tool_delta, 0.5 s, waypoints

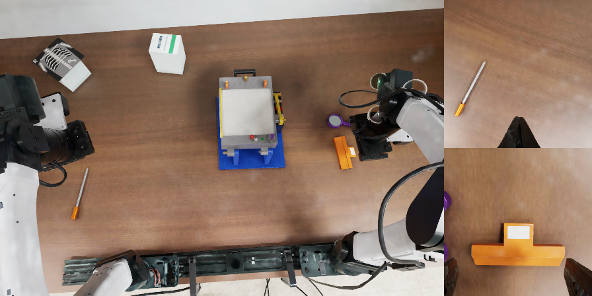R 363 725 251, 8 100 2, 9 2 -100, 75. L -307 553 189, -12 94 32, 93 0 36, 0. Camera 791, -1 95 31, 100 1 0

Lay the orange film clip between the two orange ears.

R501504547499501500499 L500500500
